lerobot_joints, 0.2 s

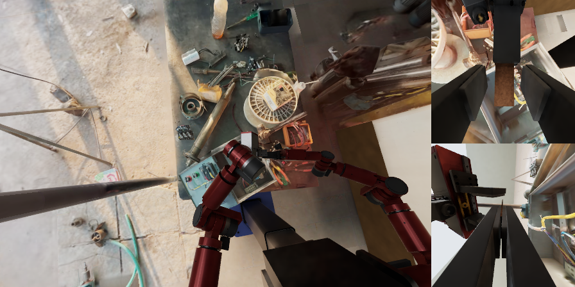R joints 153 -85 -4 58 20 29 -44, 476 44 222, 20 98 0, 1 0 -100, 1. L joints -150 -109 124 -59 -48 99 49, 485 78 236, -9 -49 -87, -98 18 0, 38. Camera 467 270 1009, 12 -2 -99, -18 -98 0
{"right_j1.pos": 152.6, "right_j2.pos": -84.7, "right_j3.pos": -4.2, "right_j4.pos": 57.7, "right_j5.pos": 19.9, "right_j6.pos": 28.7, "right_j7.pos": -44.4, "right_grip.pos": 2, "left_j1.pos": -150.1, "left_j2.pos": -109.0, "left_j3.pos": 123.9, "left_j4.pos": -59.5, "left_j5.pos": -48.0, "left_j6.pos": 98.8, "left_j7.pos": 48.6, "left_grip.pos": 49}

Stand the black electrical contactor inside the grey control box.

{"right_j1.pos": 152.6, "right_j2.pos": -84.7, "right_j3.pos": -4.2, "right_j4.pos": 57.7, "right_j5.pos": 19.9, "right_j6.pos": 28.7, "right_j7.pos": -44.4, "right_grip.pos": 0, "left_j1.pos": -149.6, "left_j2.pos": -107.0, "left_j3.pos": 122.8, "left_j4.pos": -63.9, "left_j5.pos": -48.0, "left_j6.pos": 101.1, "left_j7.pos": 45.5, "left_grip.pos": 56}
